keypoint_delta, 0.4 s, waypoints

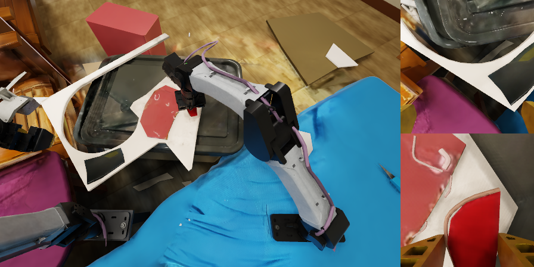R -39 559 370, -4 97 24, 98 -1 19, 43. L -468 429 180, 8 97 24, 97 -2 -25, 90. Camera 574, 0 91 40, 100 0 0

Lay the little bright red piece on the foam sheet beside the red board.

R499511500522500504476501495 L500500500
